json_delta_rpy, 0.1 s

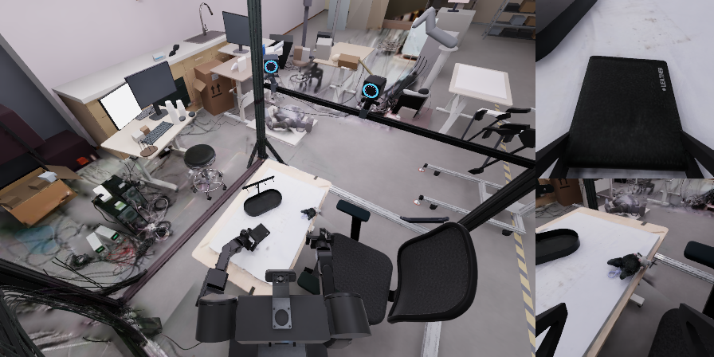R 441 -228 197, 93 -1 -36, -1 -100 0, 99. L 504 140 13, 59 -60 -54, -71 -70 1, 89. Camera -102 25 1276, 66 2 -75, 0 -100 -2

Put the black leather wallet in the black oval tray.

{"left": {"position": {"x": 0.1, "y": 0.2, "z": 3.1}, "grip": 0.70}}
